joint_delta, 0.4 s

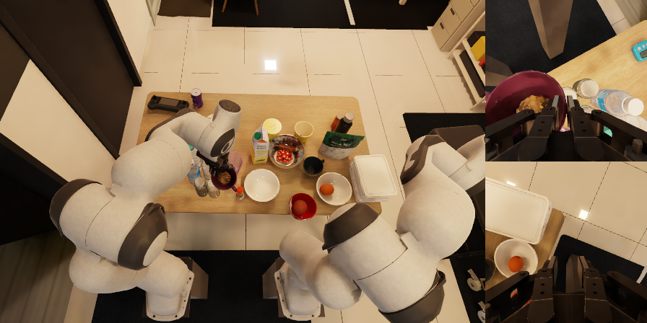R joints -37 -17 -20 -137 -6 121 -30, 242 -635 364, 1 -1 -100, -93 -37 0, 26. L joints -23 -7 -5 -139 5 116 136, 362 81 277, -21 21 -96, 52 85 7, 9. Camera -97 -11 1257, 45 -2 -89, 0 -100 2

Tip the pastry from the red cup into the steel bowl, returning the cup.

R500500500500500500500501 L468570461577542507470491
